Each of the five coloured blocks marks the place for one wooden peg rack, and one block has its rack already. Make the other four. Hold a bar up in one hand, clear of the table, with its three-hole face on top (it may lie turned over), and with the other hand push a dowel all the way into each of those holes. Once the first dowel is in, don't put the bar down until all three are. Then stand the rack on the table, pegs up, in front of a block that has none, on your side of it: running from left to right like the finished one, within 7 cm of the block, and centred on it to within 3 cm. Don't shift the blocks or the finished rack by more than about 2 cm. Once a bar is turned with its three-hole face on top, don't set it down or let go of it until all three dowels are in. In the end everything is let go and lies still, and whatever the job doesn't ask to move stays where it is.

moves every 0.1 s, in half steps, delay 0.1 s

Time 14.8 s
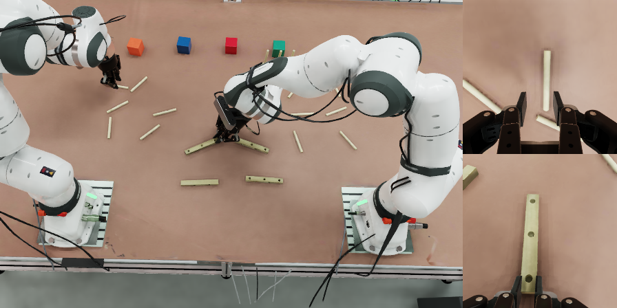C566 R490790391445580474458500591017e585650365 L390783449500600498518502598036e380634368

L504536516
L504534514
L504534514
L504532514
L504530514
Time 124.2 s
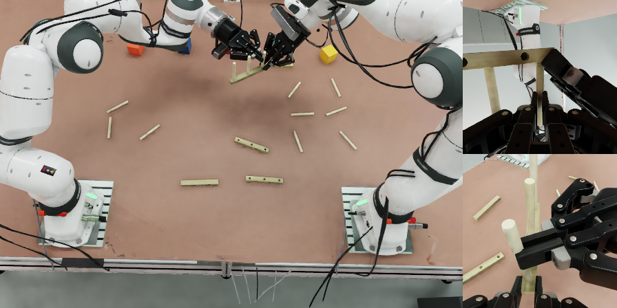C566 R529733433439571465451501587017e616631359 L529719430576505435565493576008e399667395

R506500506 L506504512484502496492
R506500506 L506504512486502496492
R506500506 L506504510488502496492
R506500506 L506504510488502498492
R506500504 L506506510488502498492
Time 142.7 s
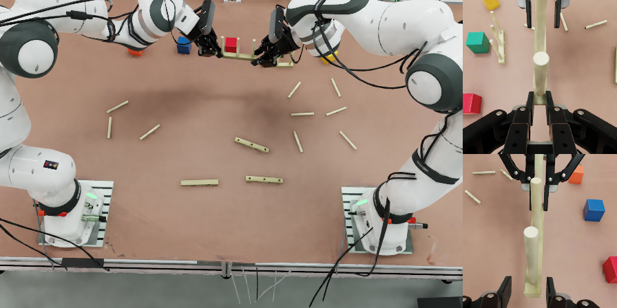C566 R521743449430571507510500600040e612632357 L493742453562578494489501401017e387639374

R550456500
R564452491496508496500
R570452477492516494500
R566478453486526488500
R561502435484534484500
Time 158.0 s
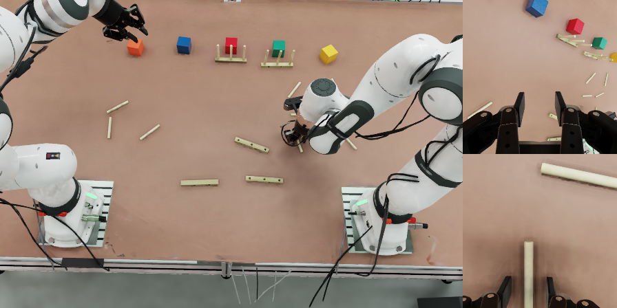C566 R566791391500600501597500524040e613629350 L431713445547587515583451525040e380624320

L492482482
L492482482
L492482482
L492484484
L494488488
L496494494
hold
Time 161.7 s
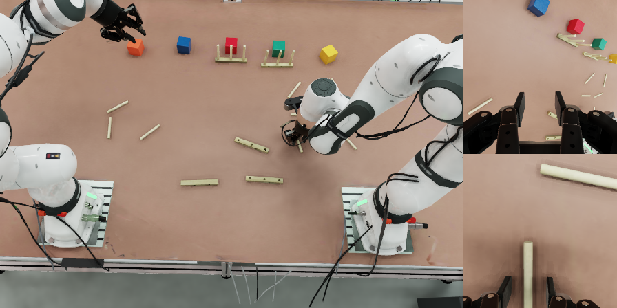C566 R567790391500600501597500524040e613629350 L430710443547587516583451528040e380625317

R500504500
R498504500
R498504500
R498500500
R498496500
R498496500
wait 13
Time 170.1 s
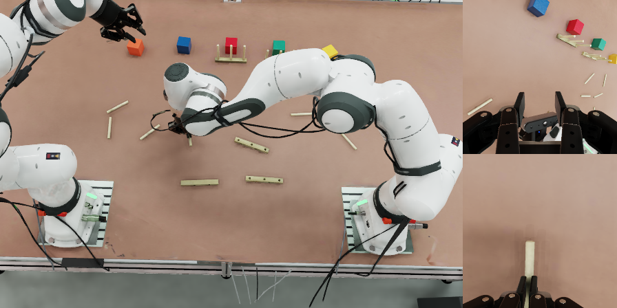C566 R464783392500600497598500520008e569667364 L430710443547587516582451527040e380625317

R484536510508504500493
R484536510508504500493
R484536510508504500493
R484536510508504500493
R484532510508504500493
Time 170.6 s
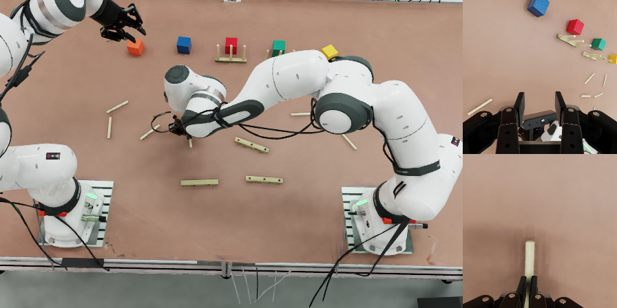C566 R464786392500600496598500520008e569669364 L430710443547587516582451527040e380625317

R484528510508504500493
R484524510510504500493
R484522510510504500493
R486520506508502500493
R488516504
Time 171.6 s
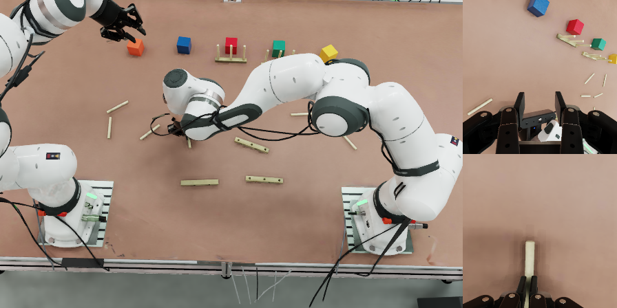C566 R463788393500600499598500520008e567671364 L430710443547587516582451527040e380625317

R494510502
R494508504
R494508504
R494508504
R496510502
R496510502
R496508502
R496506502
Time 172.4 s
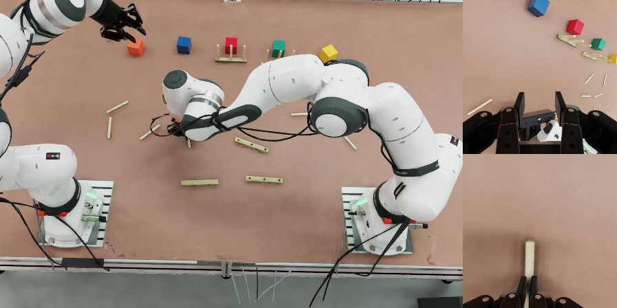C566 R462789393500600500598500520008e567671364 L430710443547587516582451527040e380625317

R496506502
R496506502
R496506502
R496506502
R498506502
R498506502
R498504502
R498504502
R498502502
hold
hold
hold
R498504500
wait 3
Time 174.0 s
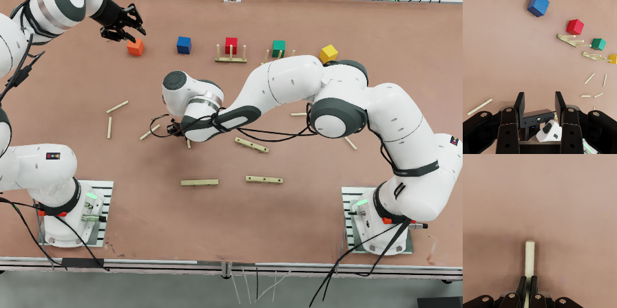C566 R462789393500600500598500519008e567672363 L430710443547587516582451527040e380625317

hold
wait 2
R500498500500500500521
R500496500500500500521
R500496500500500500521
R500496500500500500510
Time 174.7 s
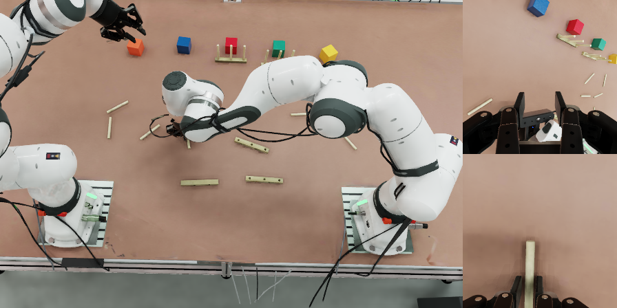C566 R462790394500600501598500519023e567672363 L430710443547587516582451527040e380625317

R502494500
R502494500
R502466498
R504440498
R514418498
R528406494
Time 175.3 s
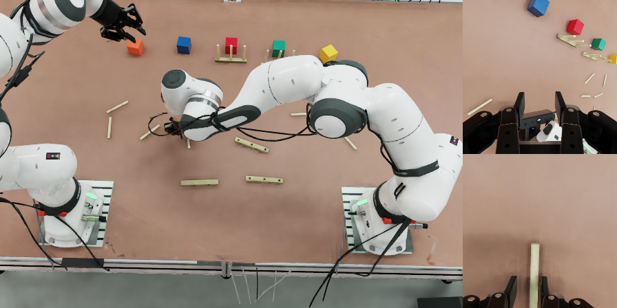C566 R460786395499600502598501519028e567671363 L430710443547587516582451527040e380625317

R562418491494496496500
R594440487492494494500
R602464483490494494500
R618480479488492494500
R622488475488490498500
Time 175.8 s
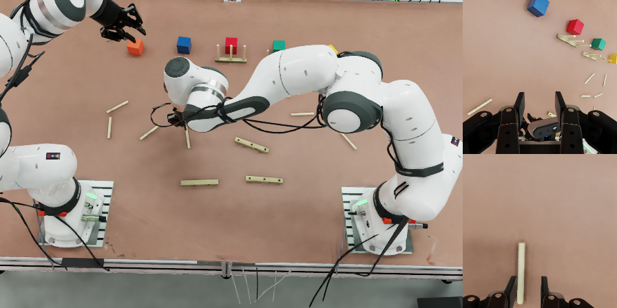C566 R467776397500600503598499519028e572662362 L430710443547587516582451527040e380625317

R626490473488488500500
R604490471488490500500
R606486469488490500500
R608484469488490500500
R616486471488488500500
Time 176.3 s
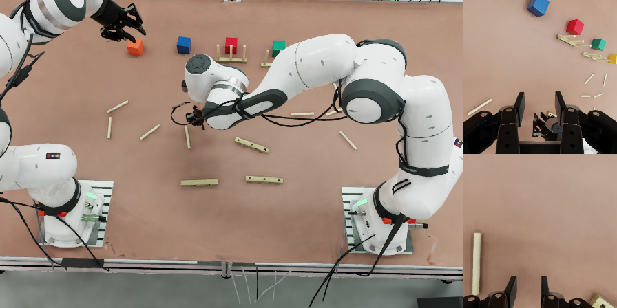C566 R482776398502600501597498523028e581652363 L430710443547587516582451527040e380625317

R598486473490490502500
R602486473490490502500
R606486471490490502500
R616486471490490500500
R596486473490492500500
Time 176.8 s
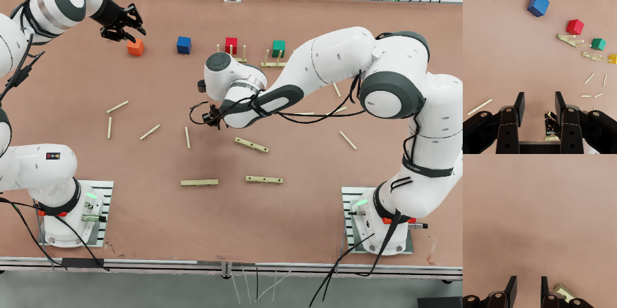C566 R497776398503600499596497528028e589645362 L430710443547587516582451527040e380625317

R600484473492492502500
R604484473492492502500
R614486473492490502500
R596486473492492502500
R600486475492492502505
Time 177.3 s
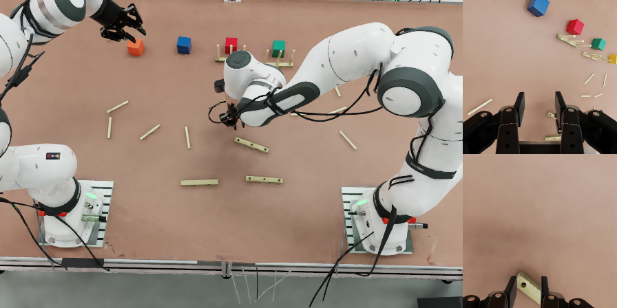C566 R512776399504600497595497532028e596639360 L430710443547587516582451527040e380625317

R604486475492490502505
R614488475492490502505
R594488475494492502500
R598486475494492502500
R602486473494492502500
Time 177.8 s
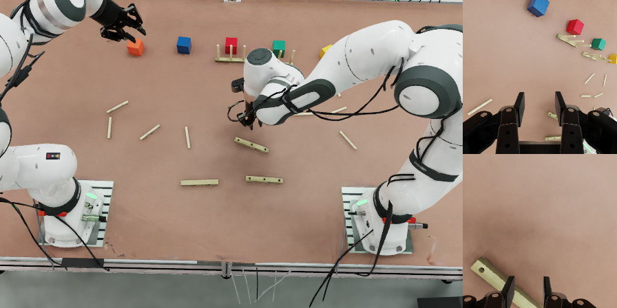C566 R526776399505600494593497536033e603635357 L430710443547587516582451527040e380625317

R612486475494490502500
R592488477494492502500
R598488477496492502500
R600488477496492502500
R612488477494492502500
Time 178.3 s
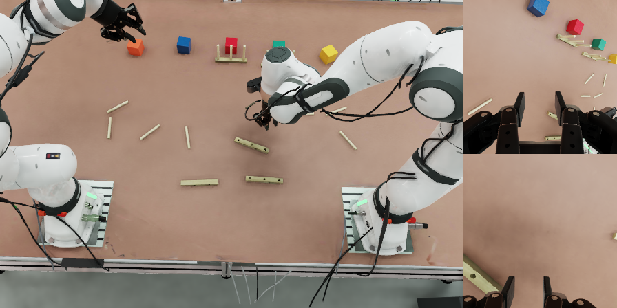C566 R540775399506599492592497540033e609631352 L430710443547587516582451527040e380625317

R594488479496494502500
R598488481496494502500
R602488481496492502500
R612490481496490502500
R594490483498494504500
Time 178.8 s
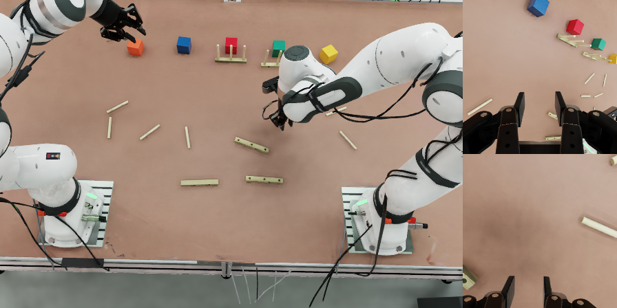C566 R555775399508599490590498544033e614628348 L430710443547587516582451527040e380625317

R598490481498494504500
R600490479498494504500
R612490479496492502500
R592490481498494502500
R594490481498494502505
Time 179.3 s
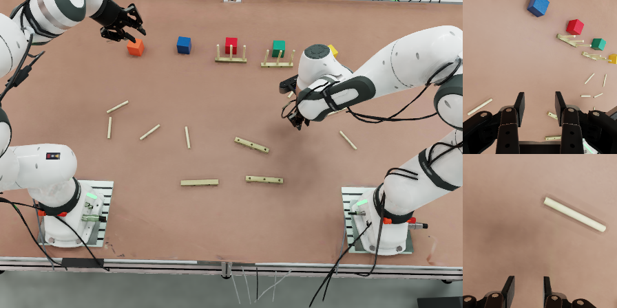C566 R570775400509599489588498548033e619626343 L430710443547587516582451527040e380625317

R596490479496492502505
R608492479496490502500
R592492479496492502500
R596490477498494502500
R600490477498492502500
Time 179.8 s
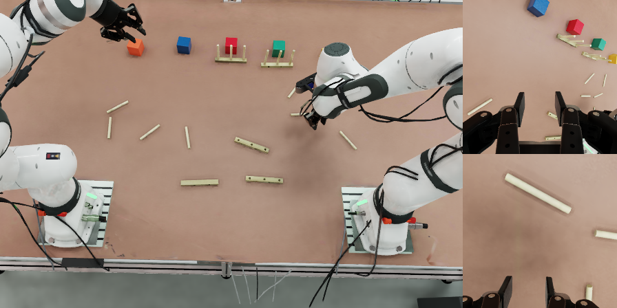C566 R584775401509599487586499551038e623625340 L430710443547587516582451527040e380625317

R606490477498490502500
R592490477498492500500
R586490477498492500500
R574492477498492500500
R570492477498492500500
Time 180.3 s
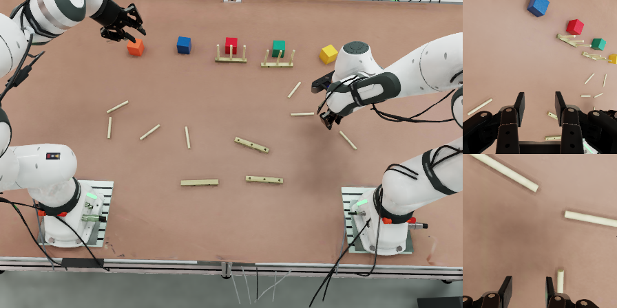C566 R597775401509599486585500553038e626624337 L430710443547587516582451527040e380625317

R564492477498492498500
R558492475498492498500
R550492474498494498500
R546492472498494500500
R546490472498494500500
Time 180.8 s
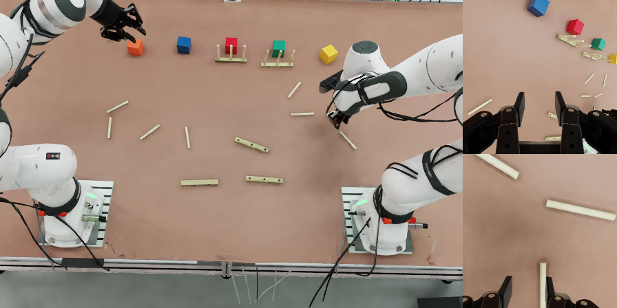C566 R604775402510598485584500555038e628624336 L430710443547587516582451527040e380625317

R546490472498494500500
R546490472498494500500
R538490472
R532490470
R526490470
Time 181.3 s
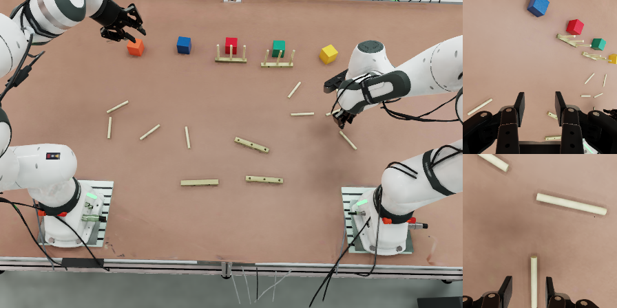C566 R608775402510598485583500556038e629624335 L430710443547587516582451527040e380625317

R524492470
R524492470
R524492470
R524492470
R524492470
R520490476
R514488484
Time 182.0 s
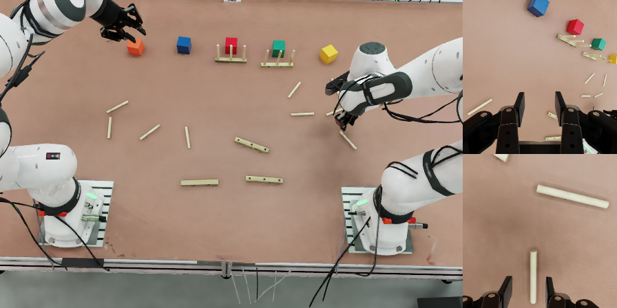C566 R610775400510598484582501557038e629624334 L430710443547587516582451527040e380625317

R506490494
R502492500
R500496502
hold
hold
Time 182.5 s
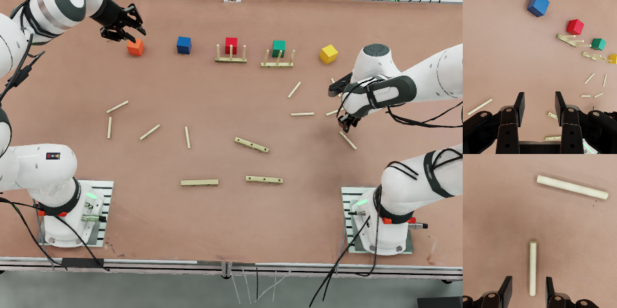C566 R611774398510598485582501557038e630624331 L430710443547587516582451527040e380625317

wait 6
R498498504
R502520500
R504540496498502498500
R504544496
R502558494
R498562496498504498500
R496560498498506498500
R494556500498506498500
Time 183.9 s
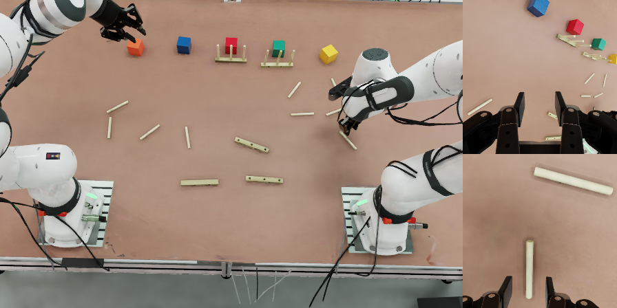C566 R613779397511598484582500558038e629624335 L430710443547587516582451527040e380625317

R492550502
R492546504
R490536506
R490534508
R490532508
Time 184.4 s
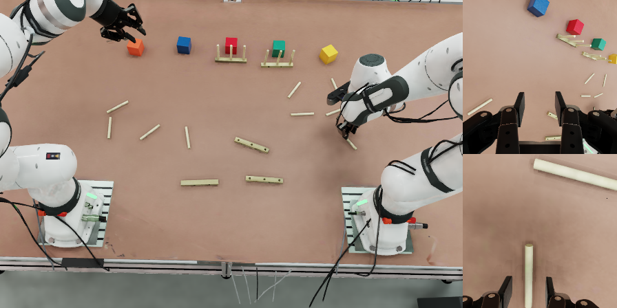C566 R613784396512598482582501558038e628625341 L430710443547587516582451527040e380625317

R490532510
R490530508
R490528508
R490526510
R490526510
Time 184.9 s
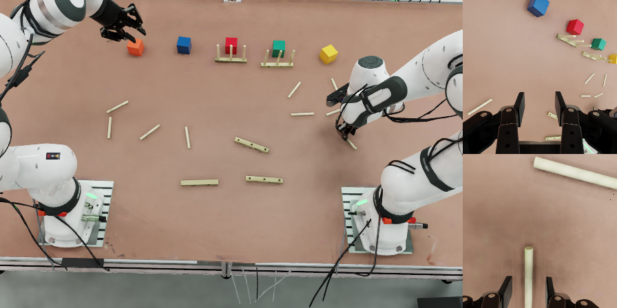C566 R613786396512598483582500558038e627625344 L430710443547587516582451527040e380625317

R490526510
R490524510
R490522510
R490520510
R490520510
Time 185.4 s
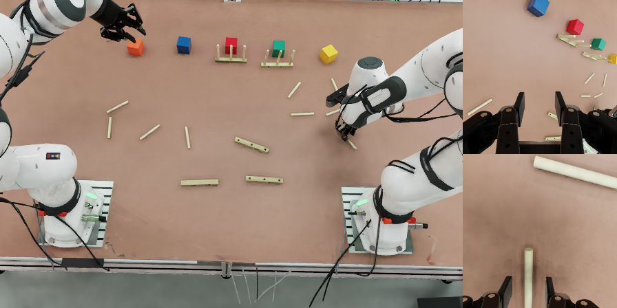C566 R613787396512598483582500558038e627626345 L430710443547587516582451527040e380625317

R490520510
R492520508
R492516506
R492514506
R492512506
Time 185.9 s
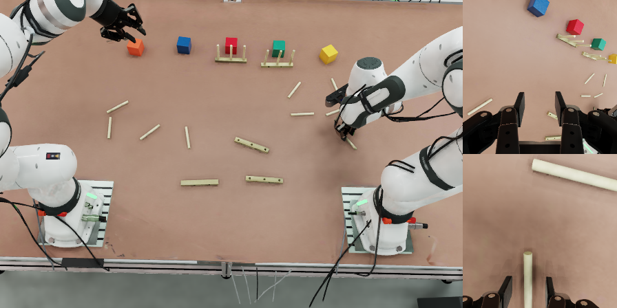C566 R613788396512598483582500557038e627626346 L430710443547587516582451527040e380625317

R494512506
R494512506
R494512504
R494512504
R494512504
R494512504
R494512504
R494512504
R494510504
R496506502
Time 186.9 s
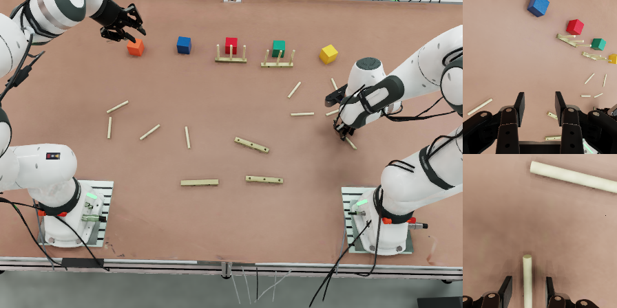C566 R613789397512598483583500556038e626626348 L430710443547587516582451527040e380625317

R496502502
hold
hold
hold
hold
R498500500500500500462
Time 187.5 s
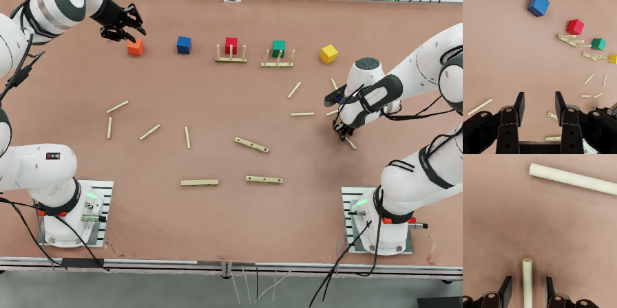C566 R612789397511598483583500556038e626627349 L430710443547587516582451527040e380625317

R498500500500500500462
R500500500500500500464
R500500500500500500479
R500500500500500500493
R500500500500500500493
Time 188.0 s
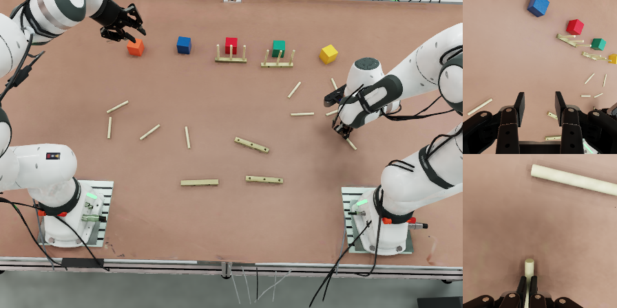C566 R612789397512598483583500556007e626626348 L430710443547587516582451527040e380625317

R500500500500500500493
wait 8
R500452500
R498406500
R476382500500504500493
R450372500502506502493
R422398497502506504493
R402432491502508506493
R394462489498510504493
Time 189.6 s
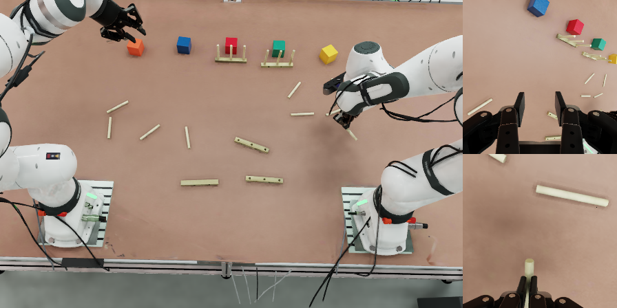C566 R607774400513598484584498554007e628624335 L430710443547587516582451527040e380625317

R392482489496512504493
R390492493494512504493
R388496497492514504493
R410500495492510504493
R410502495490510504493
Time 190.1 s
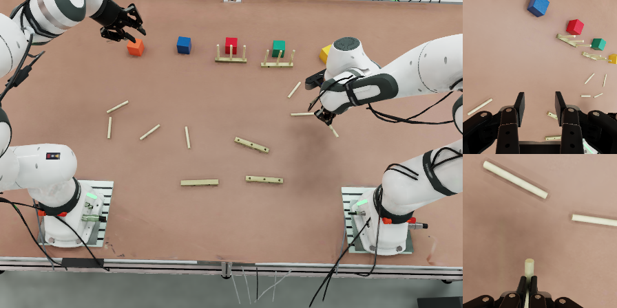C566 R589770401512598486587497549007e625624335 L430710443547587516582451527040e380625317

R406502495490512504493
R394500497490514504493
R410498495492510504493
R406498493492510504493
R404498493492512504493
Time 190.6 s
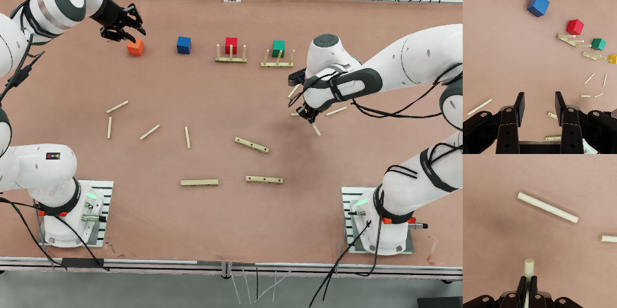C566 R574771403510598485590497544007e621626342 L430710443547587516582451527040e380625317

R396496493490512504493
R412496491490510502493
R410496493490510502493
R406498495490512502493
R396498495492512502493
